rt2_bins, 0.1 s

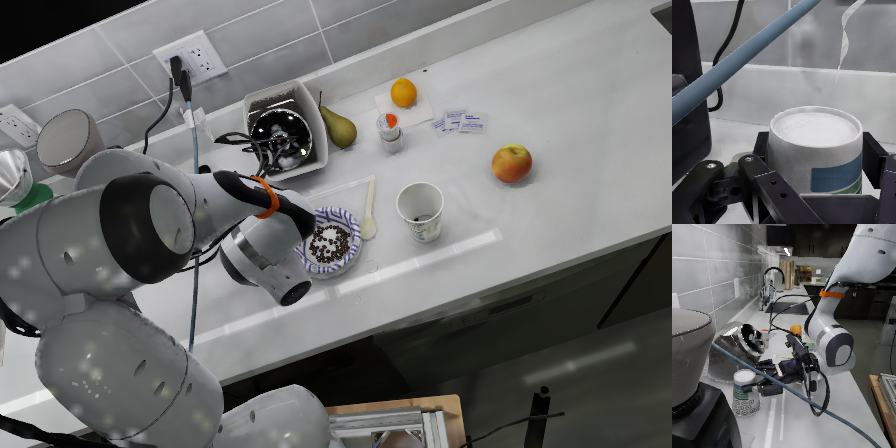R 568 150 94, 85 52 -8, 52 -86 -1, 67. Camera -46 -298 925, 48 20 -85, -5 -97 -26

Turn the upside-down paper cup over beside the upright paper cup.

0 127 128 134 128 128 128 65
